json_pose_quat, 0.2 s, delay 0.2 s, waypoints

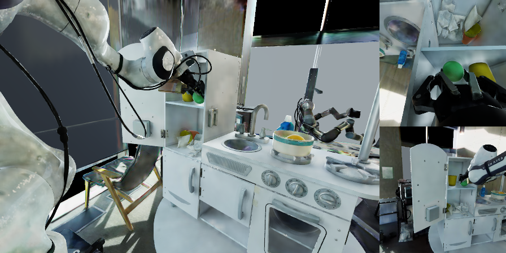R 655 -8 642, 76 -21 -61, 27 96 0, 62. Camera -84 -362 699, 85 46 -24, 48 -87 3
{"arm": {"position": [0.655, -0.008, 0.642], "rotation": [0.435, 0.120, 0.890, -0.060], "gripper": 0.062}}

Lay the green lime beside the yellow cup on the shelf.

{"arm": {"position": [0.656, -0.010, 0.640], "rotation": [0.427, 0.121, 0.894, -0.057], "gripper": 0.022}}
